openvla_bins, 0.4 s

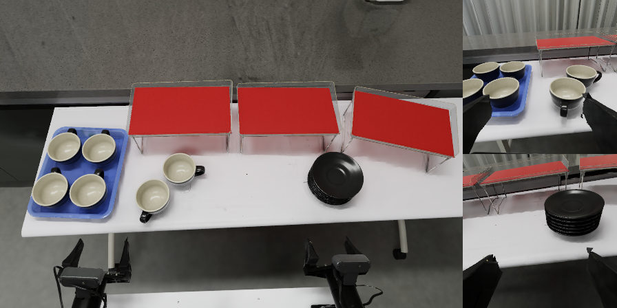R 248 234 804, -9 -65 75, 99 4 15, 100. L -309 222 749, 1 -78 63, 99 8 8, 100. Camera 936, 3 -48 -88

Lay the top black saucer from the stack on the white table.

134 117 126 110 101 173 255 133 114 135 96 141 122 255
